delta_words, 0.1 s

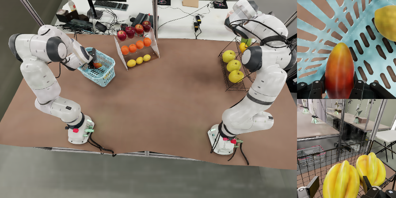R 825 704 757, 68 40 -61, -61 -15 -78, 82. L -484 1054 851, 15 97 21, 12 19 -97, 49. Camera 1112, 1 90 44, 100 -1 0

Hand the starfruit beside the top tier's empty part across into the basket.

R left 2 down 10 away 1 tipaway 1 ccw 1 tipleft 1 open 1 L left 5 down 16 away 4 tipaway 1 tipleft 1 close 40
